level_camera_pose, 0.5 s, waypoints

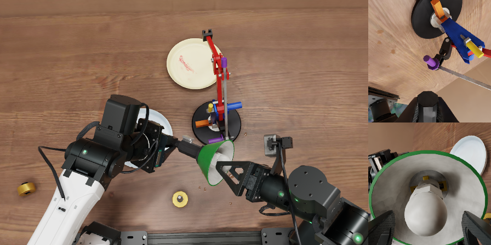R 80 644 121, -79 41 46, 51 86 10, 60. L -38 700 191, 62 74 26, 23 -49 84, 16. Camera 917, -1 95 32, 100 1 0
R520661280421541546551586510060 L491675298562574526523451584016

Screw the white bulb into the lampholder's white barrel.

R518662282421541546561550561060 L491675298562574527523451584000
